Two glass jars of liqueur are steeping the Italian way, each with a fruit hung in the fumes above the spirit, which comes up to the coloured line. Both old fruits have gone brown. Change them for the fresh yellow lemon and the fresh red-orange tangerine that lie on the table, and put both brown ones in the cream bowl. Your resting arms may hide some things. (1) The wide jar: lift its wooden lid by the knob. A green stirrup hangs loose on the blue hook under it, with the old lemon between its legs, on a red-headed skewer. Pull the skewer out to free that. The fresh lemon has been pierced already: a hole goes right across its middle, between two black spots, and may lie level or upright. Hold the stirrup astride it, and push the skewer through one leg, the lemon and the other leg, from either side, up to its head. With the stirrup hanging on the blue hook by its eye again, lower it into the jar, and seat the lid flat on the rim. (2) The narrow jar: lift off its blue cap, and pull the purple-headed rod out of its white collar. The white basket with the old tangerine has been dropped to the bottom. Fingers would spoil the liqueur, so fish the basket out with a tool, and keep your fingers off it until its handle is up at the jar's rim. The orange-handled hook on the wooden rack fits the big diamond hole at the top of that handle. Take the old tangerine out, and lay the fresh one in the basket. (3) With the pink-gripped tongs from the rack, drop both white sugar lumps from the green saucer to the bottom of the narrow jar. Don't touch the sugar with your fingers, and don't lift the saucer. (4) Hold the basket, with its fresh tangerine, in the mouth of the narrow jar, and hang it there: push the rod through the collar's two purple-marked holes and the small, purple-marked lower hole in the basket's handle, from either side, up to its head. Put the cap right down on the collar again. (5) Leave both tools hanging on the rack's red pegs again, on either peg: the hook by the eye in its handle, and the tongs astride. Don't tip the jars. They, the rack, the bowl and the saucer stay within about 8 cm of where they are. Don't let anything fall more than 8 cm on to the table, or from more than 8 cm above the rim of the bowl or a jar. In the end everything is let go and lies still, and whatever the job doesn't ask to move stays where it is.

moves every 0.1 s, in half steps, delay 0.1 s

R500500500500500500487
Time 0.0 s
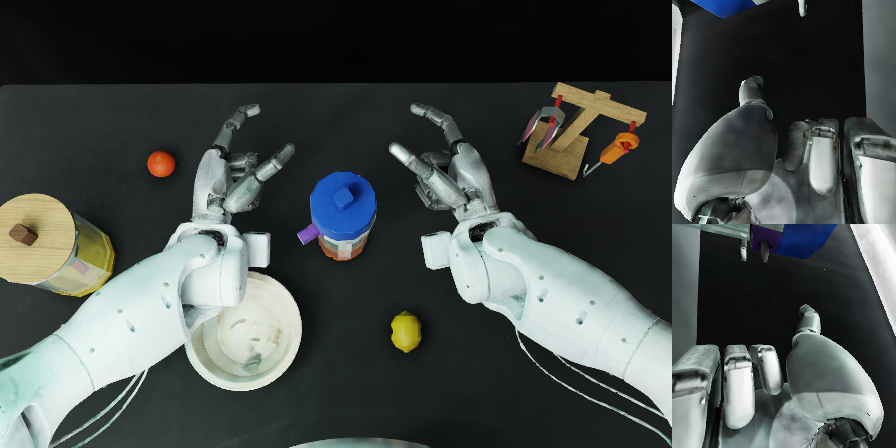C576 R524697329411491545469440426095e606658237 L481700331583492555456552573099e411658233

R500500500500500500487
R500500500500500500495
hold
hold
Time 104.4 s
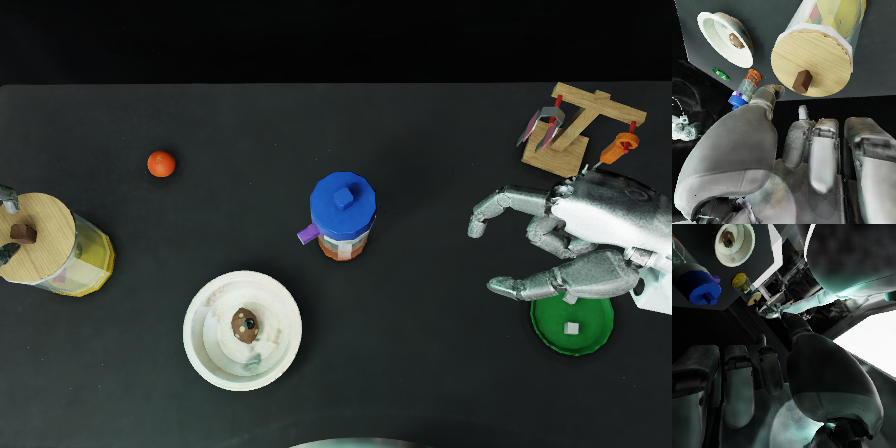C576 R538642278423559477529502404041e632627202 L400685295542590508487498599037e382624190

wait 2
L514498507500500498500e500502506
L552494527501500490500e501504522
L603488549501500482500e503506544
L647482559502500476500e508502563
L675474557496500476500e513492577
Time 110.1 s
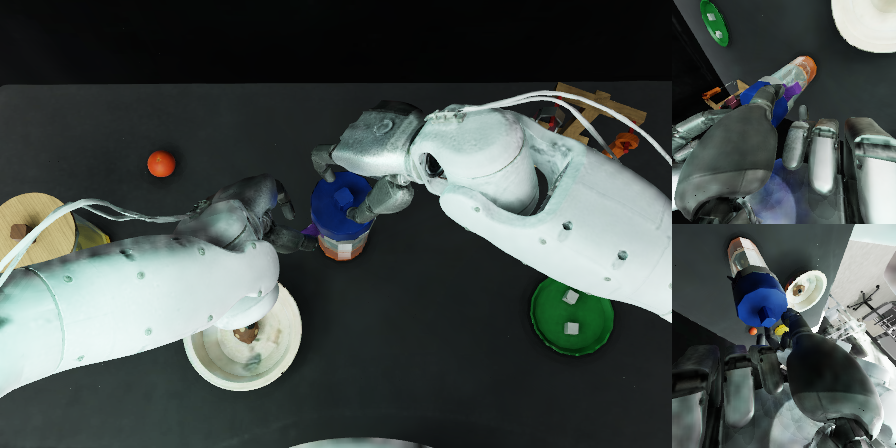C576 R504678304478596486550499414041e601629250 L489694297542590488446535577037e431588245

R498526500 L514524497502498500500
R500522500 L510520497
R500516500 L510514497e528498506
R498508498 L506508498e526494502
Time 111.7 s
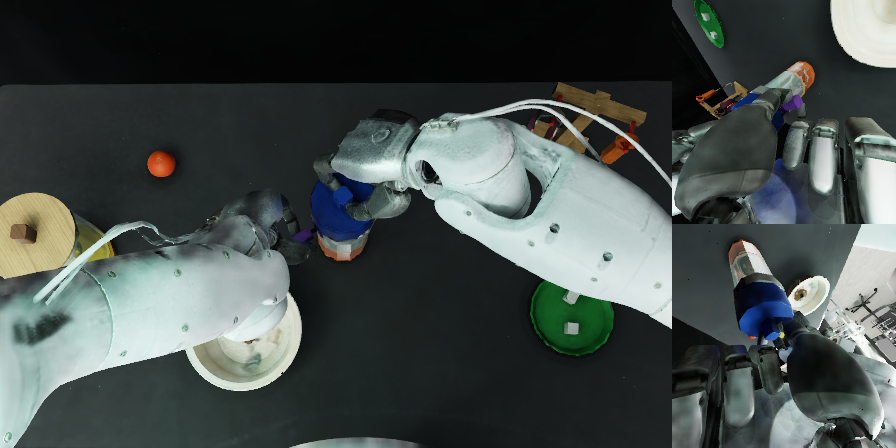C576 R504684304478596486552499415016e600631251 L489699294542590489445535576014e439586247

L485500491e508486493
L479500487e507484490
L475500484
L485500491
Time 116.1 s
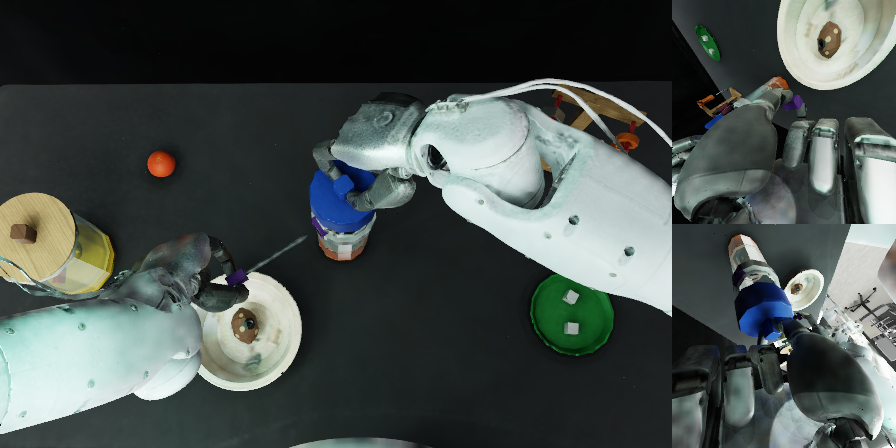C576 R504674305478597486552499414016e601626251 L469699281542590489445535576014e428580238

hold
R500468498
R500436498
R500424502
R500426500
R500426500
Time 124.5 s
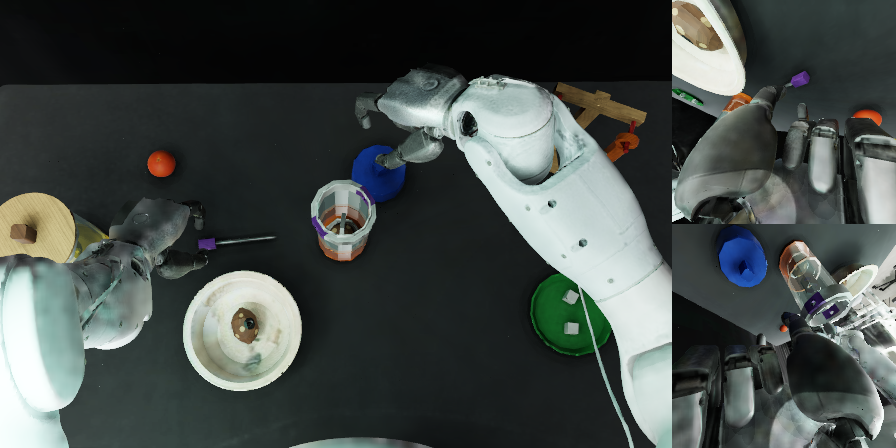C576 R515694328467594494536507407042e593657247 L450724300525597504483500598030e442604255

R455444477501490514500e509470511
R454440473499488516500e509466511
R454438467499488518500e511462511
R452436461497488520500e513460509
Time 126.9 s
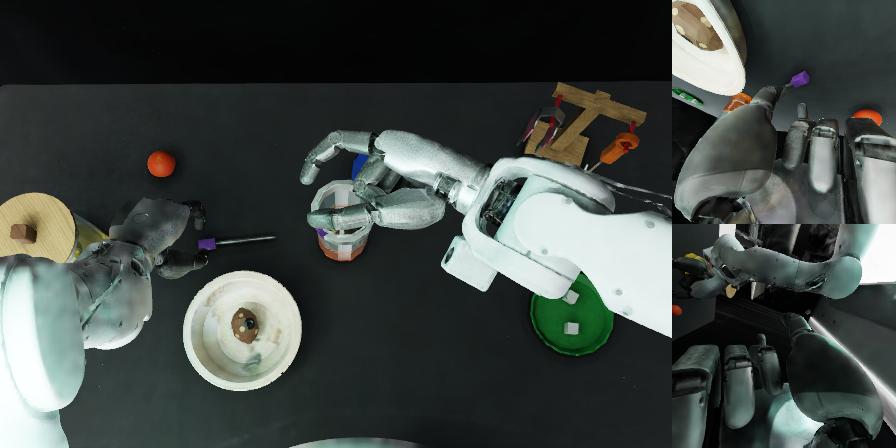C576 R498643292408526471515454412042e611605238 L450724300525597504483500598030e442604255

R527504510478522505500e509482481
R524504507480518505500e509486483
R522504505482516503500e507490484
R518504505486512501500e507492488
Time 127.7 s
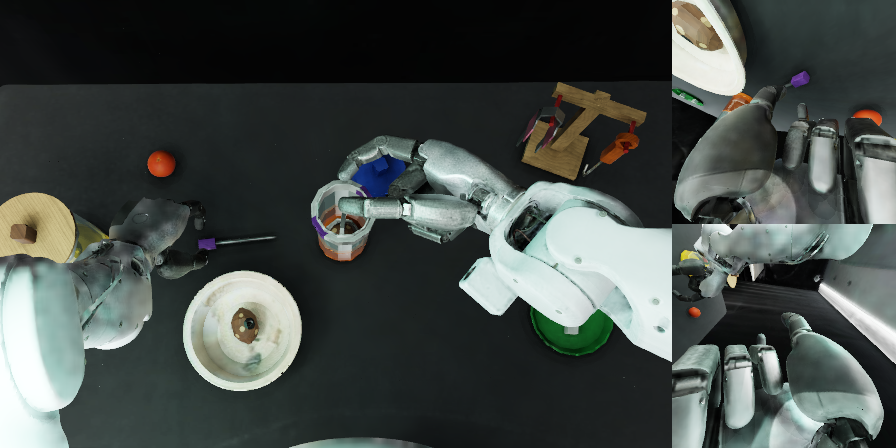C576 R505645294402516486501436423042e614600233 L450724300525597504483500598030e442604255

hold
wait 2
R502504502e498498502
R503514510494506500500e494496506
R505530518488512497500e487494511
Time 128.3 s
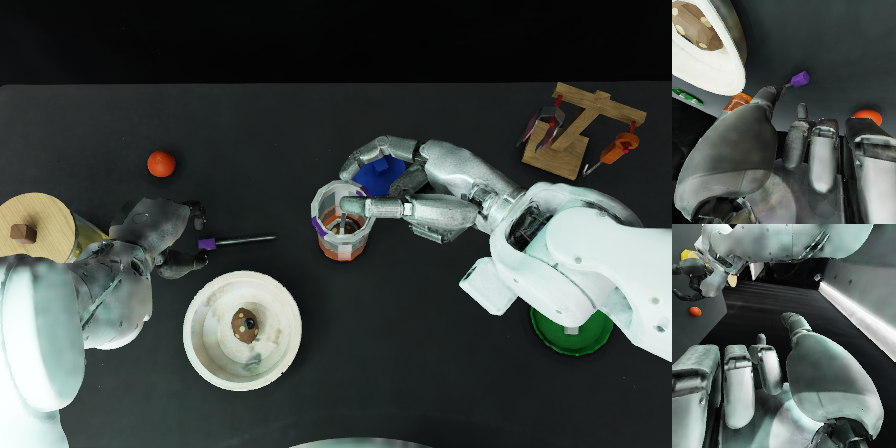C576 R506646295402516487500435424042e613600233 L450724300525597504483500598030e442604255

R510546527484516497500e481490517
R516562533478522495500e475488522
R526576540474528492500e468488526
R537590542475532488500e462486528
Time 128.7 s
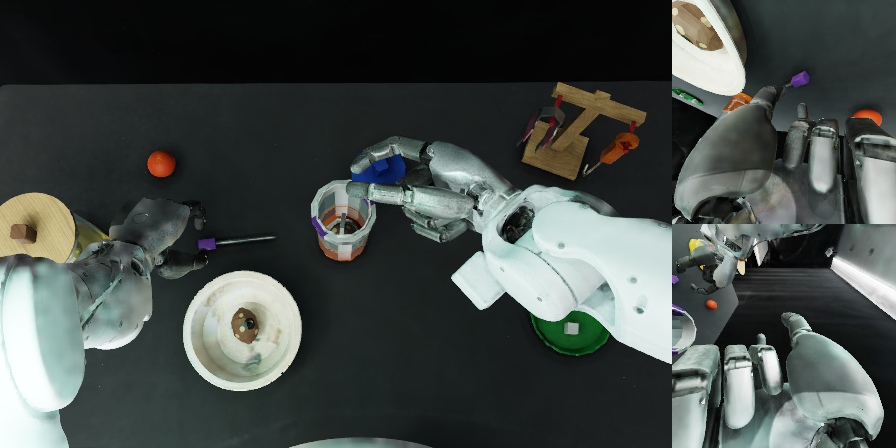C576 R509657301402518499487425435042e609598237 L450724300525597504483500598030e442604255

R551600545475538484500e458486529
R565606544475542480500e452486531
R582610541478544475500e448486531
R600606538480546471500e446488531
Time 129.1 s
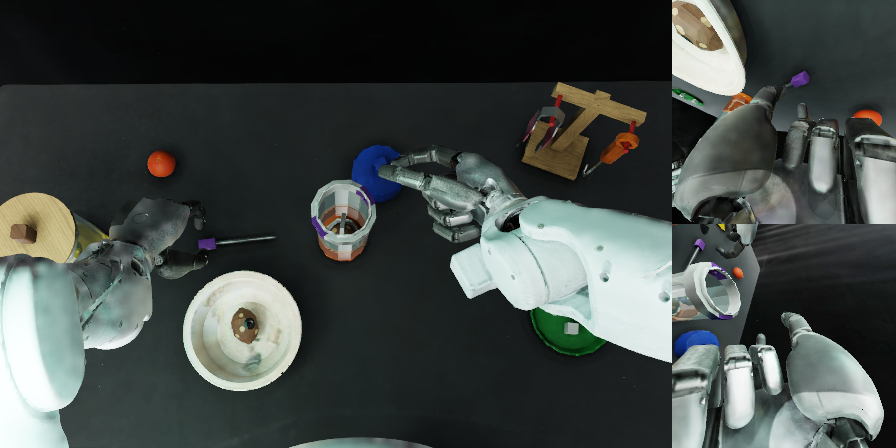C576 R522678311408532523460418458042e600595243 L450724300525597504483500598030e442604255

R616598535482548467500e442490528
R626584530486548465500e440490526
R635568522490546461500e440492524
R641550517495546460500e441494520
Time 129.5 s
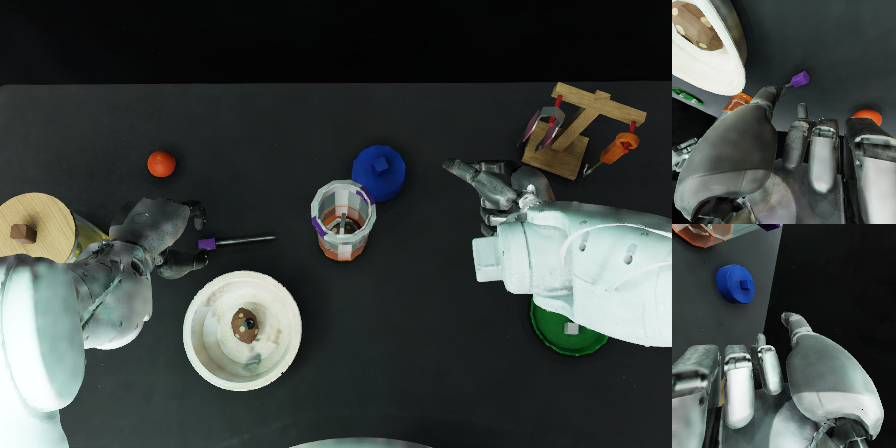C576 R548698318433557548431429488042e588593248 L450724300525597504483500598030e442604255

R639530515497544460500e441496518
R632510510498540462500e441496514
R622494508502536464500e445498513
R610482505504532464500e451500509
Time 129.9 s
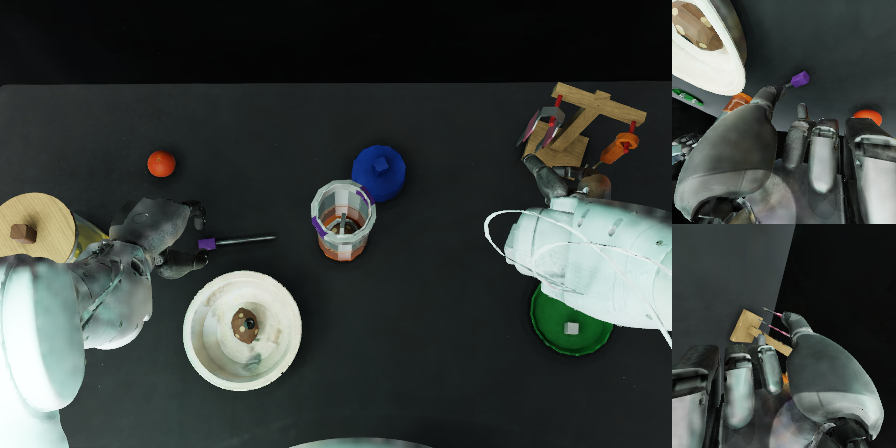C576 R577703321470572563414451516042e575592252 L450724300525597504483500598031e442604255

R592474504504528468500e455500507
R574472503506522474500e462500506
R556472502505518480500e470502504
R540478501503512486500e478500503
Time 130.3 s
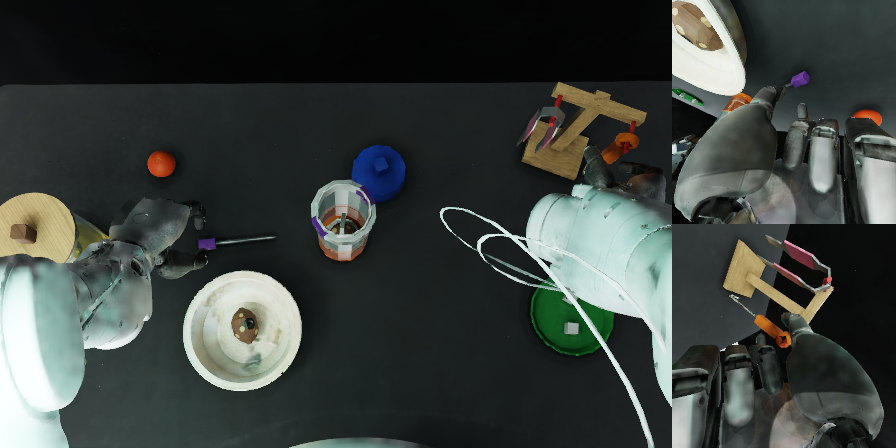C576 R596698321499573568410469532042e567592253 L450724300525597504483500598031e442604255

R522486501502506492500e488502501
R508496501e496502502
hold
hold
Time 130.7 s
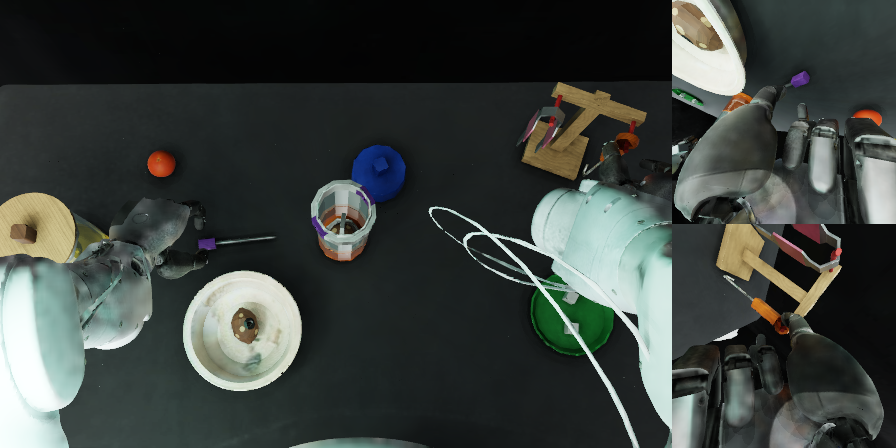C576 R600696321506572569410473536042e564592254 L450724300525597504483500598031e442604255

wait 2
R500504504
R499508510
R499514514
R497518516
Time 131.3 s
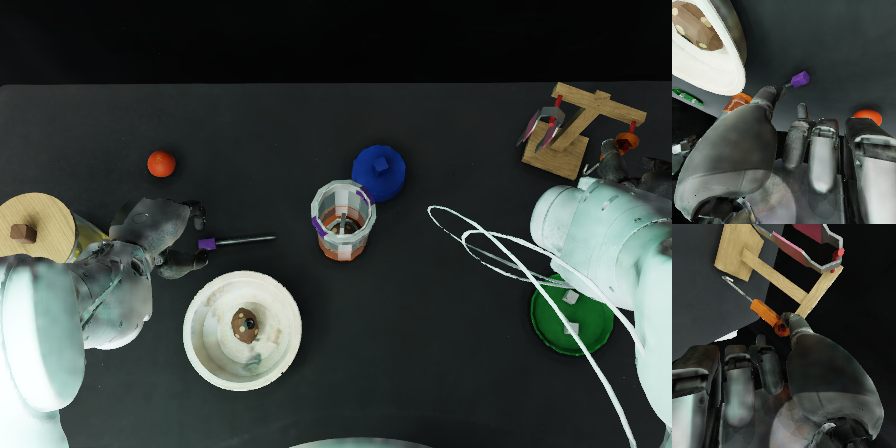C576 R600697323506572569410473535042e564593255 L450724300525597504483500598031e442604255

R499520516
R499518516500498498500
R499516514
R499512512
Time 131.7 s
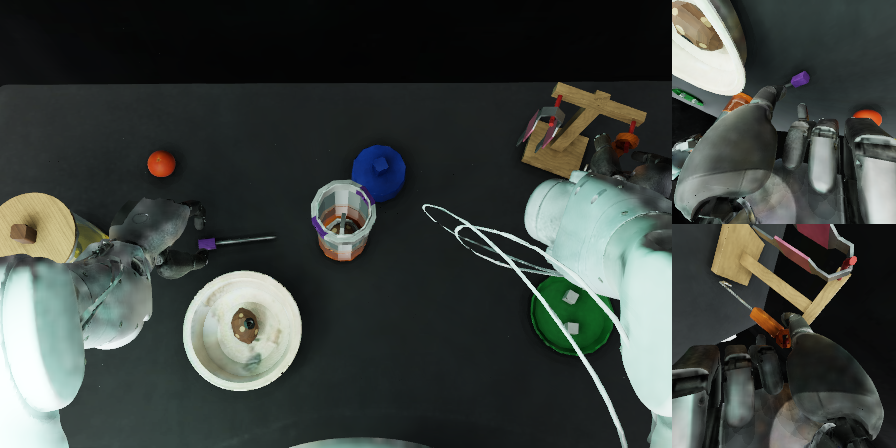C576 R600700326506572569410474535042e564598257 L450724300525597504483500598031e442604255

R500506504
hold
R500500500500500500460
R500500500500500500460
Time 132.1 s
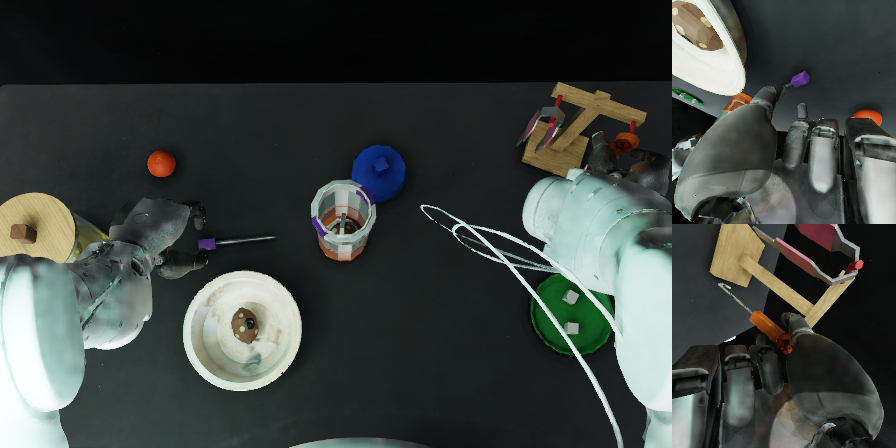C576 R600702327506572569410474535029e564599257 L450724300525597504483500598031e442604255

R500500500500500500486
R500500500500500500490
R500500500500500500490
R500500500500500500490
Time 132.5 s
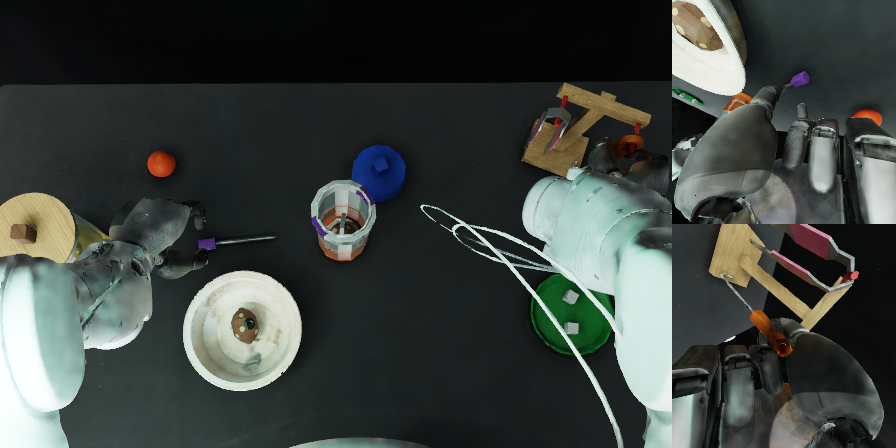C576 R600701327506572570410474535013e564599257 L450724300525597504483500598031e442604255

R500500500
hold
R498496498
R498492498
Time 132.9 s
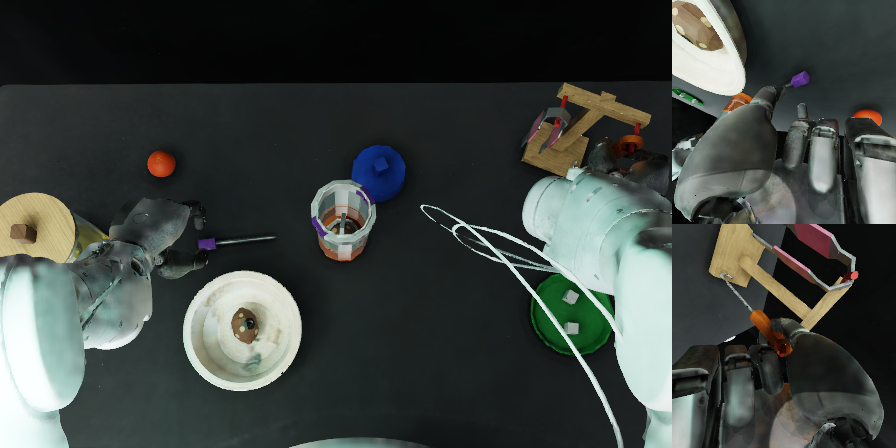C576 R600701327506572570410474535013e564599257 L450724300525597504483500598031e442604255

R497492492
R495494486
R493496484
R493496484
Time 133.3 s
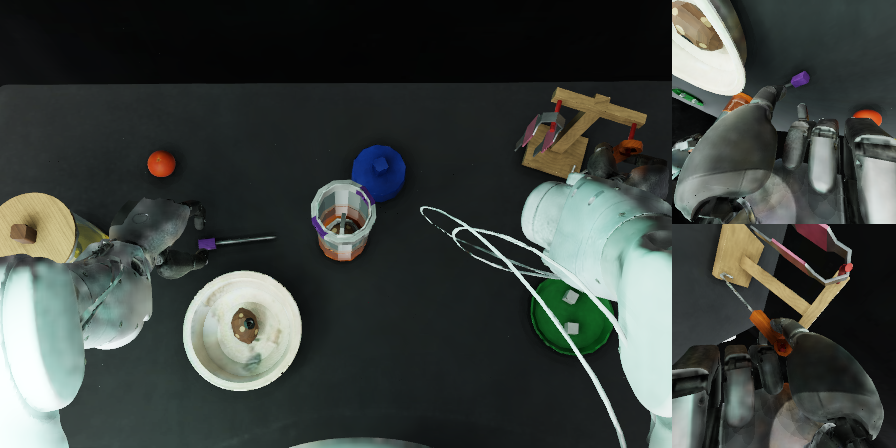C576 R599700325506572569410474535013e564597256 L450724300525597504483500598031e442604255

R497496490
R497496490
R495496488
R495496488
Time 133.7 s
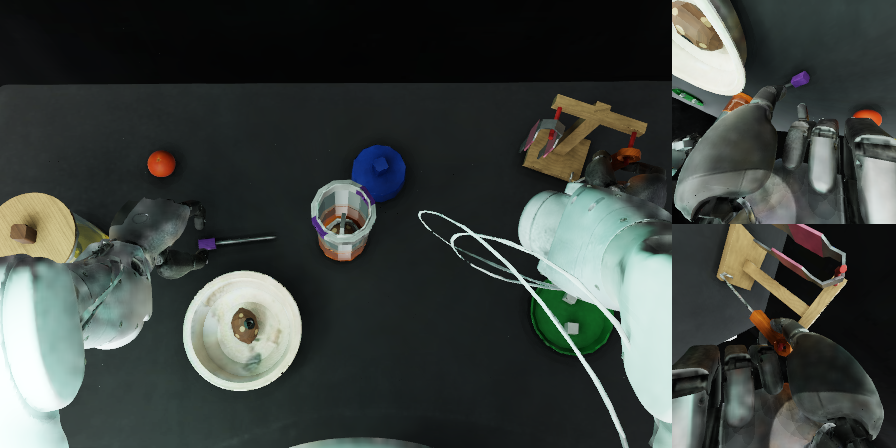C576 R598700322506572569410474535013e563596256 L450724300525597504483500598031e442604255

R498498494
R498498494
R497498492
R497496492
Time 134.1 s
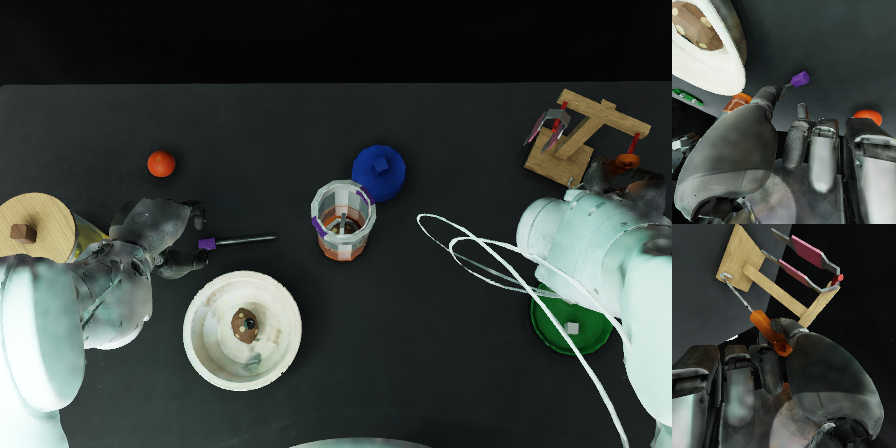C576 R597700320506572569410474535013e563595255 L450724300525597504483500598031e442604255

R496496494e486496497
R496498498e486498499
R495486492
R493472484
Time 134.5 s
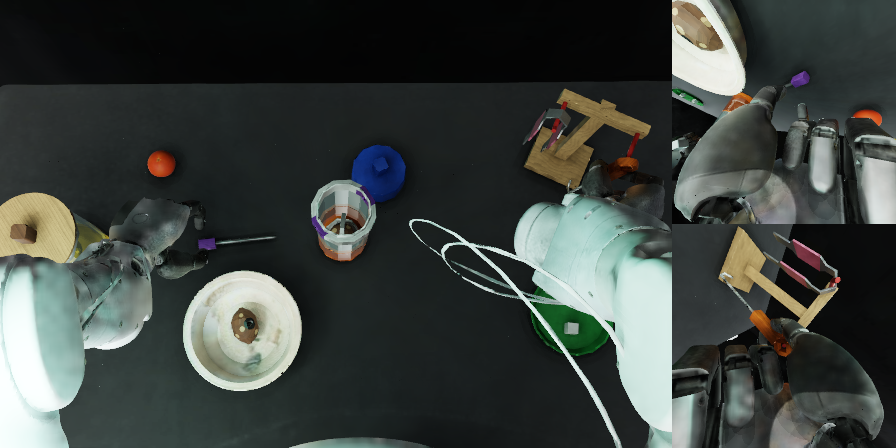C576 R596699318506572569410474535013e561594255 L450724300525597504483500598031e442604255

R495480492
R500494500
hold
hold
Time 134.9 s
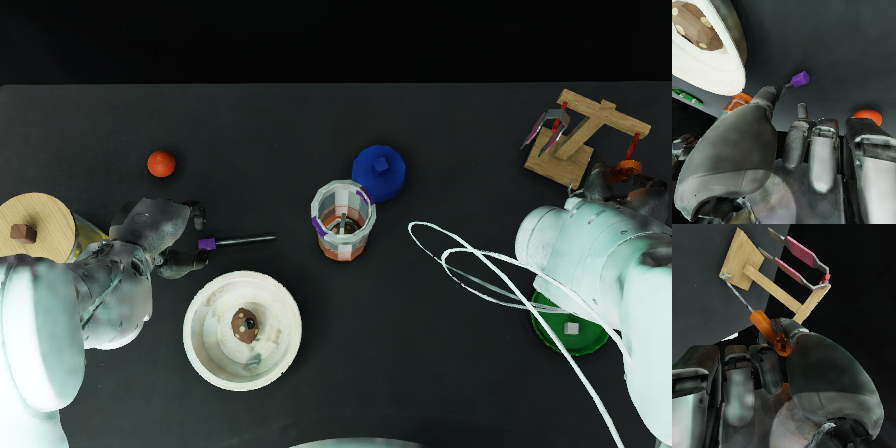C576 R596696317506572569410474535013e561591253 L450724300525597504483500598031e442604255

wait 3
R500500500e502498498
R498498498498496502490e510494497
R496496496498492504490e522488493
R496494496498490506490e533484490
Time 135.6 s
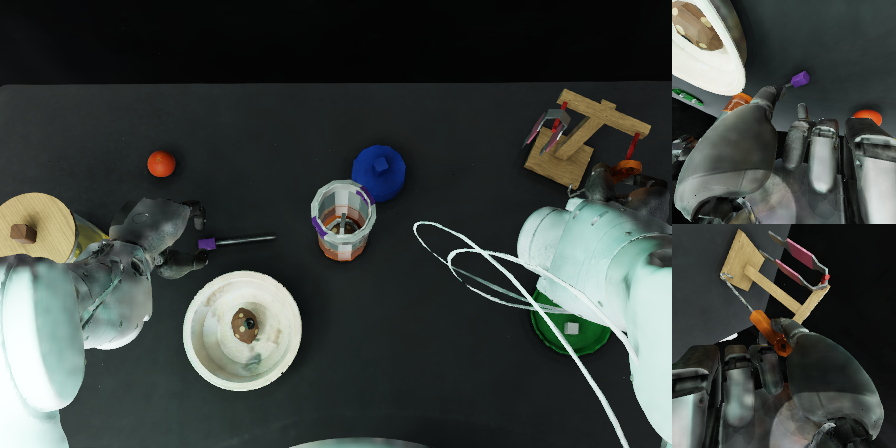C576 R595696316504572569409474533013e563590252 L450724300525597504483500598031e442604255

R492492496496486508490e541482487
R486492493495484510490e549480481
R480488493497482510490e556480477
R472484492499478512490e562480472
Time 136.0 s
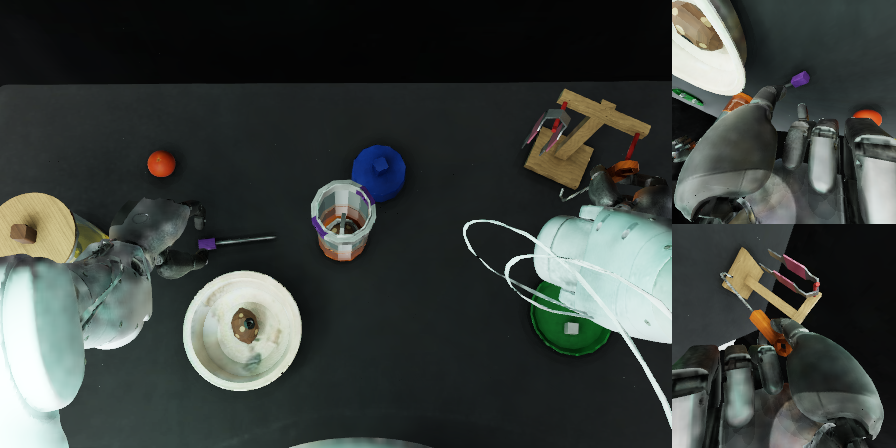C576 R593695315494574567408470525013e570586250 L450724300525597504483500598031e442604255

R466480492501474512490e566482466
R458476493503472514490e568484464
R450470493505472514490e569488460
R444464493507470514490e567492456
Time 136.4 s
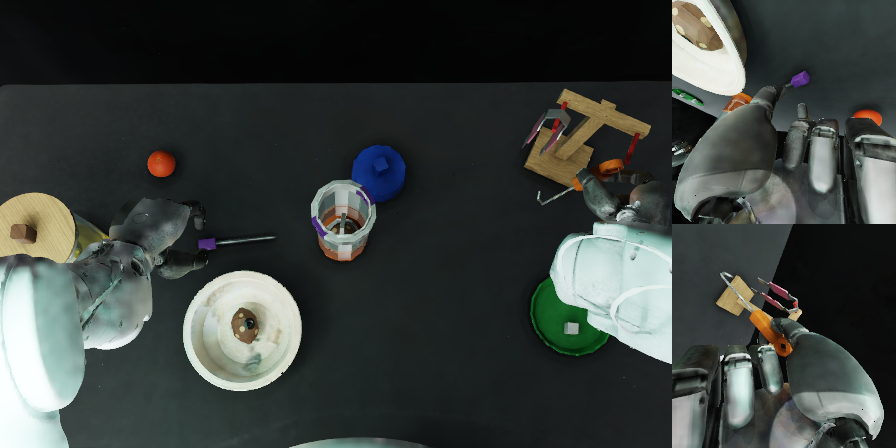C576 R586690314474572564408462506013e584582243 L450724300525597504483500598031e442604255

R440458492509468513490e565496454
R436452492513468513490e563502454
R436448492515470511490e559506456
R438446492515472509490e553510457
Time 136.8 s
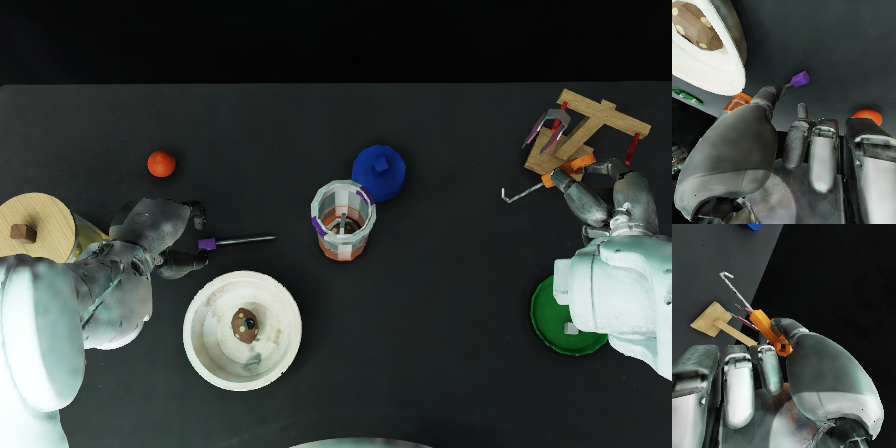C576 R571680312450563560414454478013e599582232 L450724300525597504483500598031e442604255

R444444491517474509490e549512459
R451446489518476507490e542512463
R457452489516480505490e534512468
R464458492514484505490e526512476
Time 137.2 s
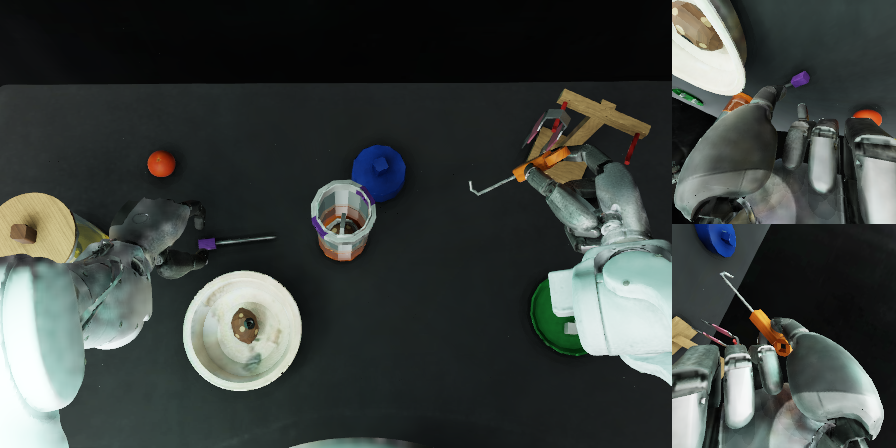C576 R560669310436553556423454456013e609584225 L450724300525597504483500598031e442604255

R474468494510488503490e519508481
R486482495506494502490e511506489
R494492498e504502496
hold
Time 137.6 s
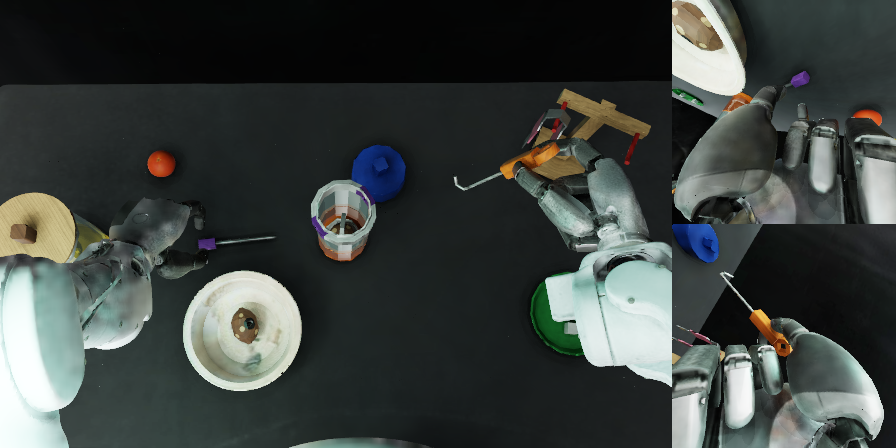C576 R555664309431548554427455448013e612585221 L450724300525597504483500598031e442604255

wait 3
R490496503500496500490e498498502
R463488510502482498490e491498511
R429482516504466494490e483498523
R399480514505452490490e476500535
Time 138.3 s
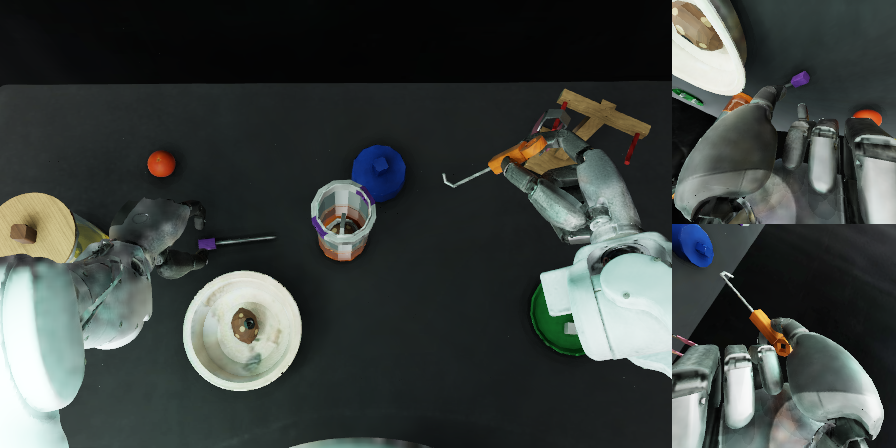C576 R551662310428548550431456443013e611585222 L450724300525597504483500598031e442604255

R379480506503442486490e469502542
R370484498503438480490e463504548
R373494488504436472490e459508552
R385502481504438468490e459512550
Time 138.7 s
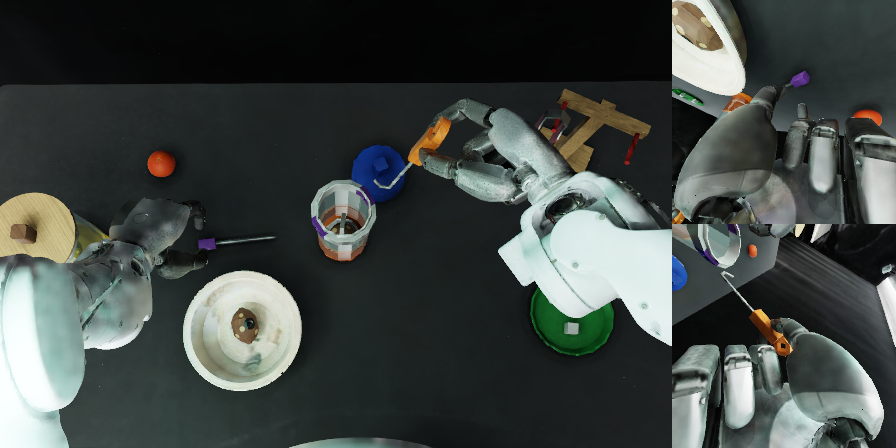C576 R523657311419557515460466415013e604586232 L450724300525597504483500598031e442604255

R401506480504444466490e461516548
R421508483506452466490e463518542
R443506488508464470490e470516534
R462506494505476476490e476514525
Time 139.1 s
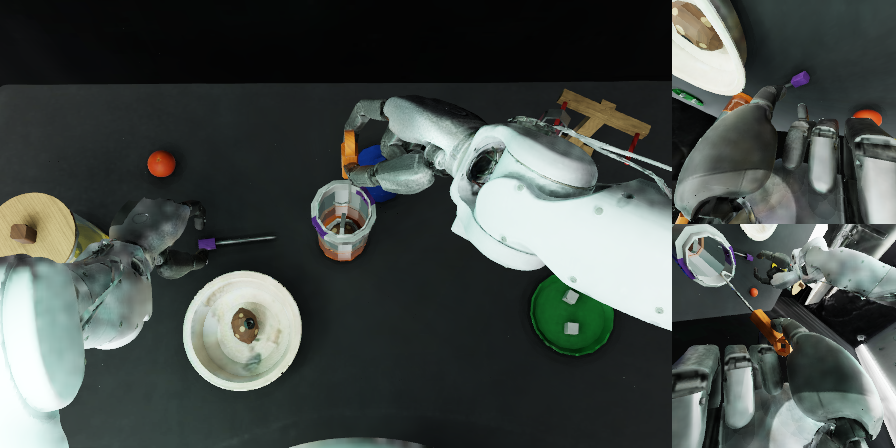C576 R504658308435576489489477403013e596589241 L450724300525597504483500598031e442604255

R478504499503486486490e485510515
R492502499502494494490e494504506
hold
hold
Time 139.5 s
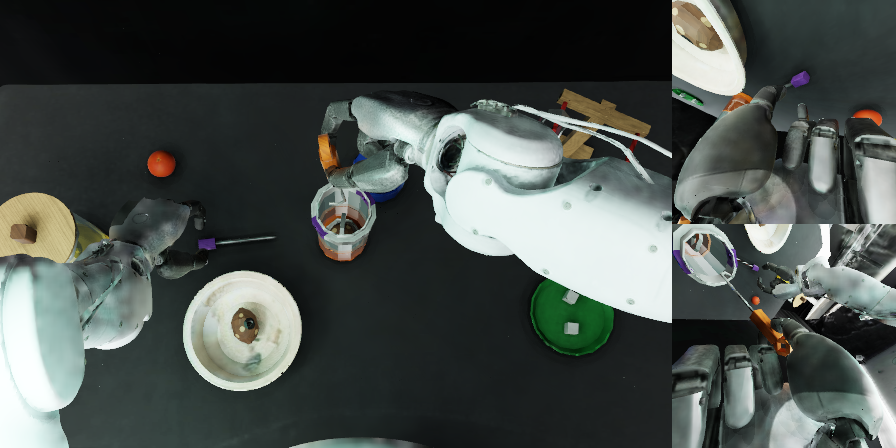C576 R500659307443581486496480402013e594591244 L450724300525597504483500598031e442604255

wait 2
R512502497504502506490
R523502491507502510490
R527502490509504513490
R520502493507502510490
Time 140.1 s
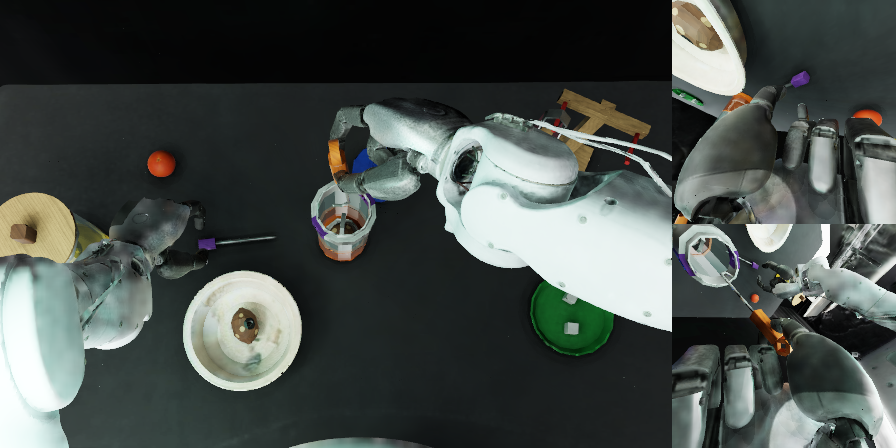C576 R503659306439579489496483402013e598592242 L450724300525597504483500598031e442604255

R520506493505502508490
R523508491507504510490
R525510492509504511490
R516508495506502506490
